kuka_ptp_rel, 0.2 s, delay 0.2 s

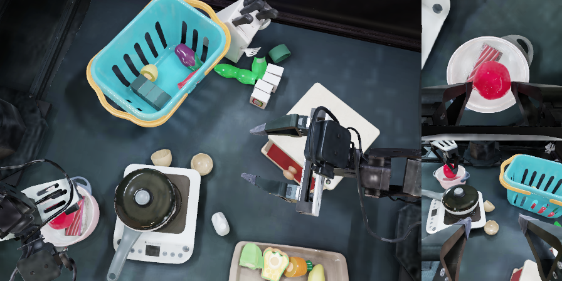R joints -11 -19 51 -42 -14 35, 37 -56 202, 0 93 -38, 100 2 5, 62. L joints -30 -12 45 -1 57 18, -119 262 70, 0 1 -100, -66 75 1, 51. Camera -102 -25 706, 27 7 -96, 24 -97 0

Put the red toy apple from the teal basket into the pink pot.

L: PTP_REL {A1 0.07, A2 -0.65, A3 -0.17, A4 0.03, A5 0.37, A6 -0.03}
L: GRIP(14.7)
